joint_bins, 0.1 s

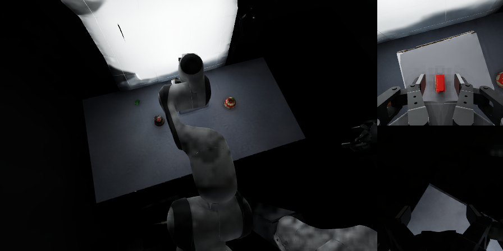R joints 10 -26 -54 -140 -14 127 70, 338 -555 261, 14 9 -99, -53 85 0, 85. L joints -29 47 21 -66 -20 132 -37, 811 22 233, 35 -9 -93, -26 -96 0, 45. Camera 356 166 1009, 30 -9 -95, -29 -96 0

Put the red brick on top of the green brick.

128 128 128 128 128 128 128 255 125 117 129 112 130 133 129 135
